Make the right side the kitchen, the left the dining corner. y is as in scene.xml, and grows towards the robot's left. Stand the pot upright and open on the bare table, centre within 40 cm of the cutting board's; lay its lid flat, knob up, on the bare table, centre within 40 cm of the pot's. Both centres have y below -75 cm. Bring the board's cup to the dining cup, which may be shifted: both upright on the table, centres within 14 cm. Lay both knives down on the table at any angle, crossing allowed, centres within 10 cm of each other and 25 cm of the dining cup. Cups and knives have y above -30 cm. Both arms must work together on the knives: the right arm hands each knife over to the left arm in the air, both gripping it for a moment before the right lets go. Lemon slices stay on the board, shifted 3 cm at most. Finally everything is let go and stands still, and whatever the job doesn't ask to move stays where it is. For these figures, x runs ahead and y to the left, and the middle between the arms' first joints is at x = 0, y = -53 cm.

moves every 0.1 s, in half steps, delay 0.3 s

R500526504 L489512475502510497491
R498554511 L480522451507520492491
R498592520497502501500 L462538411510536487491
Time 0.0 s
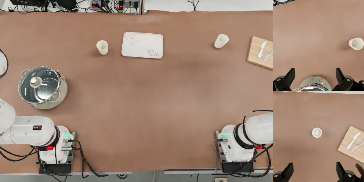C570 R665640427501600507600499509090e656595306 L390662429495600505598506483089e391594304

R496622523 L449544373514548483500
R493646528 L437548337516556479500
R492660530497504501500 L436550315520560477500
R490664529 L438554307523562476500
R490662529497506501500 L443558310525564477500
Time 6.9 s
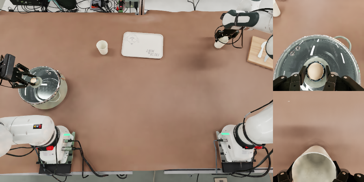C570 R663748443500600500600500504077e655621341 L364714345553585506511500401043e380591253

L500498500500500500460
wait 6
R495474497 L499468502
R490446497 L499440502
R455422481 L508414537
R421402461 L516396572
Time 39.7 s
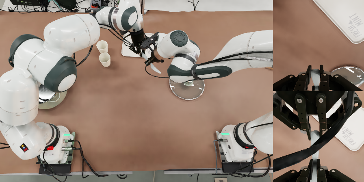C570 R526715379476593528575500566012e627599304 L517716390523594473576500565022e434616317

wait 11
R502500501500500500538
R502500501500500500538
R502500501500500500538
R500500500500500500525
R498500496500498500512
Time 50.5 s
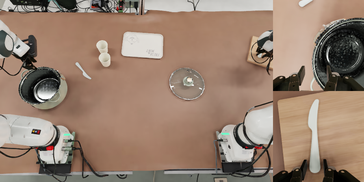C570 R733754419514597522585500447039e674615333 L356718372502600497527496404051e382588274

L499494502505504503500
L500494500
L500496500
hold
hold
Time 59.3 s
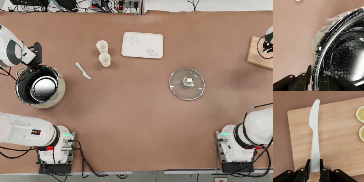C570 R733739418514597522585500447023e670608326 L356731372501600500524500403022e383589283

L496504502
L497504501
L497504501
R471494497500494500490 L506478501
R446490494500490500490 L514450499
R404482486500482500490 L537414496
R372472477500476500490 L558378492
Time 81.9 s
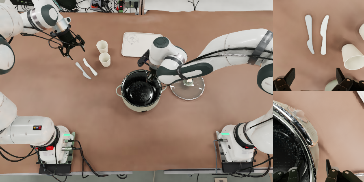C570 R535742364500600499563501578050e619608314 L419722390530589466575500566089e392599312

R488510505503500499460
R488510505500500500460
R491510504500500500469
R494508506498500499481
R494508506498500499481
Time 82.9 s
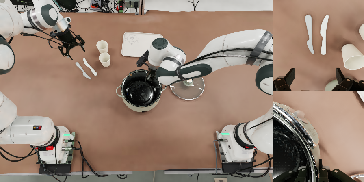C570 R534742364501600500563500578020e618608314 L419722390530589465575500566089e392599312

R495508504
R495508504
R495492504
R495474504
R495458504
R495440504
R497430501
R501424498
R502428497
R500432496
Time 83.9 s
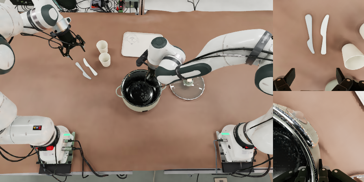C570 R533741365501600500563499578019e617609314 L419722390530589465575500566089e392599312

R501436494
R502438492
R502440492
R504440493
R504444493
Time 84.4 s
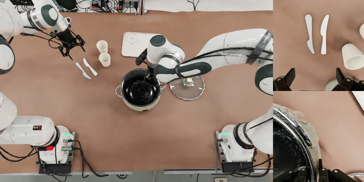C570 R533739366502600500563499578019e618608314 L419722390530589465575500566089e392599312

R499450495
R497464494499498506490
R500478493
R501494494
R503506499
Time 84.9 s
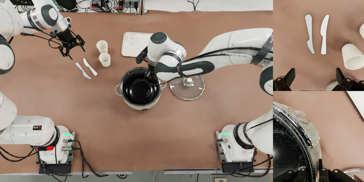C570 R533732366502600500563499578020e619606312 L419722390530589465575500566089e392599312

R499510502
R495508504
R490504506
R488502505
R488502505
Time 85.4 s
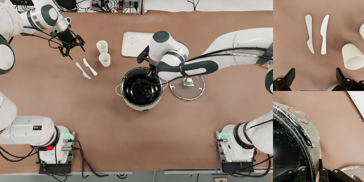C570 R535731364501600499562500578020e621604310 L419722390530589465576500566089e392599312

R491504504
R491504504
R494504503
R495504501
R495502501
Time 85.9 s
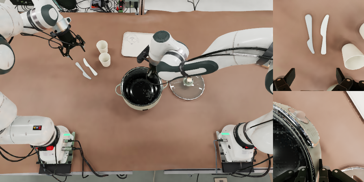C570 R534731365500600500562500578020e621604311 L419722390530589465576500566089e392599312

R496500502
R496500502
hold
hold
hold
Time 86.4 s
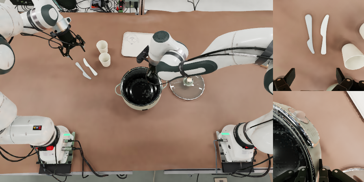C570 R533732365500600499562500578020e621605311 L419722390530589465576500566089e392599312

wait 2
R513472501
R526446503
R557412510
R590384515
R631388521
R663404522
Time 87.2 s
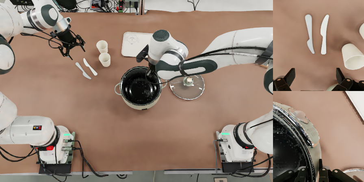C570 R533729366499600499562501578020e623603309 L419722390530589465576500566089e392599312

R684442517
R695472514
R695490514
R690496515
R681496519
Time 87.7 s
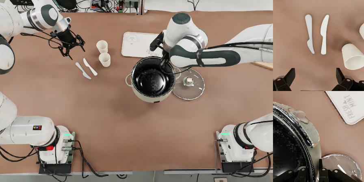C570 R556713373499600499561501579020e634595300 L419722390530589465576500566089e392599312

R677492522
R675488521
R675486521
R675486518
R673488517
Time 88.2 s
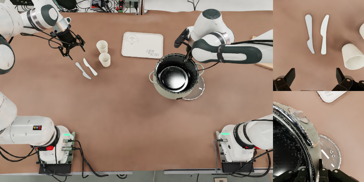C570 R591714380501600498561501579020e644591291 L419722390530589465576500566089e392599312

R671490516
R669490515
R669490515
R669490515
R669490515
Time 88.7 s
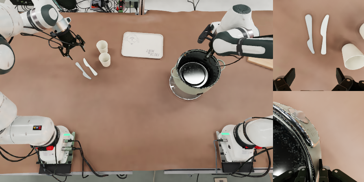C570 R619714386500600499562501579020e650590288 L419722390530589465576500566089e392599312

R670492513
R670492513
R669492515
R669494519
R671496525
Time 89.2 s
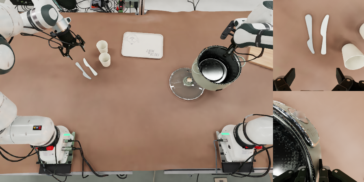C570 R649714392498600500562501578020e655590288 L419722390530589465576500566089e392599312

R671510527497500494490
R670524529494502494490
R647562525494502494490
R624596521493502496490
R584616514494502499490
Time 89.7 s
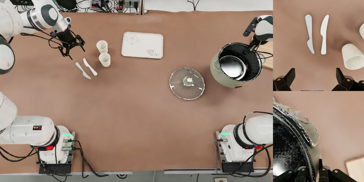C570 R682713398499600503562499578020e659591295 L419722390530589465576500566089e392599312

R557624505492500498490
R531602499492500498490
R517578494494500499490
R509550492
R507534488
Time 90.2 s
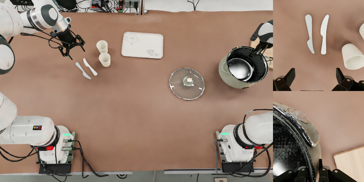C570 R695731402500600502562498578020e661596308 L419722390530589465576500566089e392599312

R506526485
R508534482
R508534482
R508532482
R508530479494500499490
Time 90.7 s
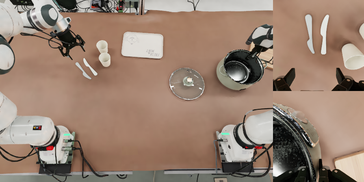C570 R695738403499600502562499578020e661599315 L419722390530589465576500566089e392599312

R509528477494500499490
R510528475494500499490
R510526475494500499490
R510526475494500499490
R506522478494500499490
R501518478
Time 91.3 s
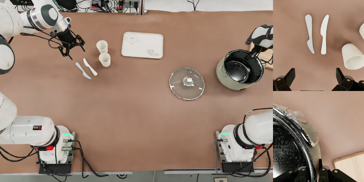C570 R696739403499600502563499578019e661599316 L419722390530589465576500566089e392599312

R499514478
R499514478
R499512478
R499512478
R499512478
R499512478
R499512478
R499512478
R499512478
R499512478
R499512478494498499533
R499512478494498499533
R499512478494498499533
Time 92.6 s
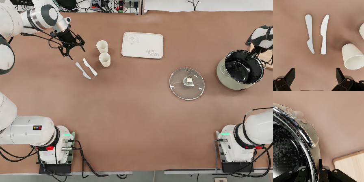C570 R697740403499600502563499578019e662600317 L419722390530589465576500566089e392599312

R501510482497498498522
R503500495499500497509
R505492503
R504492505
R504492505
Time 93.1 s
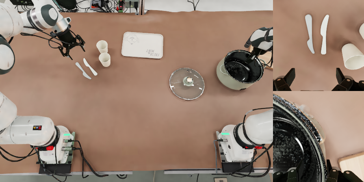C570 R696743400499600499562501578052e662600317 L419722390530589465576500565089e392599312

R502492504
R502492504
R502492504
R502492504
R502494504
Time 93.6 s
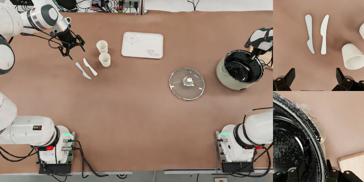C570 R696743400500600499562501578052e662600317 L419722390530589465576500565089e392599312

hold
R500470500
R500442500
R498398499
R494362494
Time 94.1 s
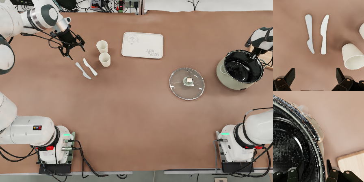C570 R697740401501600500563499578052e662598313 L419722390530589465576500565089e392599312

R491350492498498503538
R489354491498498503538
R486386492498498503537
R486418492496500502523
R487460495496500502510
